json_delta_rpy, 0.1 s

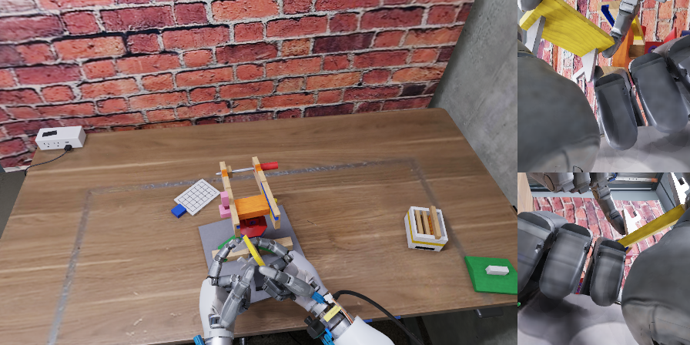R 357 24 227, 2 90 44, -87 -20 44, 73, tips -68 -125 232, -67 -213 232, -26 -147 133, -5 -150 127, 11 -158 120. L 361 39 238, 40 -80 45, 88 19 -44, 75, tips -84 126 218, -84 215 217, -34 149 119, -14 153 120, 4 157 115. Camera 41 66 873, 64 -10 -76, -15 -99 0

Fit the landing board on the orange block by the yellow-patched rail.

{"right": {"grip": 0.33}, "left": {"position": {"x": -2.4, "y": 4.7, "z": -2.2}, "rotation": {"roll": -0.2, "pitch": 0.0, "yaw": 0.0}, "grip": 0.83}}
